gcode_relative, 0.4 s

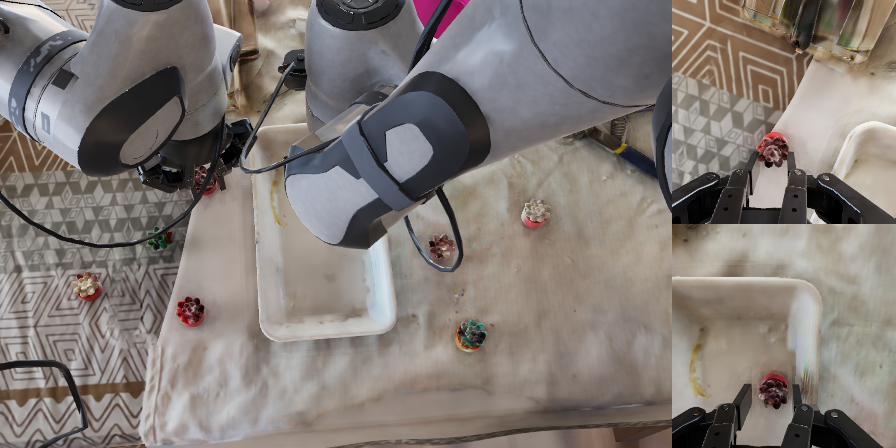R 407 -65 33, 0 0 -100, 4 -100 0, 42. L 439 98 27, 0 0 -100, 35 -94 0, 30. Camera 17 -6 849, 40 -5 -92, -8 -100 2

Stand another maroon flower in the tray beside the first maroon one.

T1 G91 G1 X-9.5 Y-6.0 Z30.5 A0.1 B0.1 C-0.5 S41.7
T2 G91 G1 X-2.9 Y-6.6 Z29.0 A0.0 B0.2 C-7.9 S17.4
